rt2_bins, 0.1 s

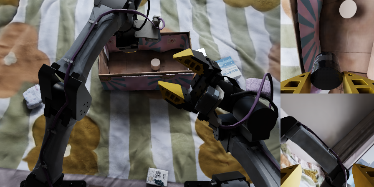R 223 -72 412, 23 91 35, 53 -42 73, 58. L 462 17 169, 21 -14 -97, -98 -4 -21, 34. Camera -8 -4 865, 38 -1 -93, 0 -100 1

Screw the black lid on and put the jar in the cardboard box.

0 128 128 128 128 128 128 94 128 128 125 128 129 128 190
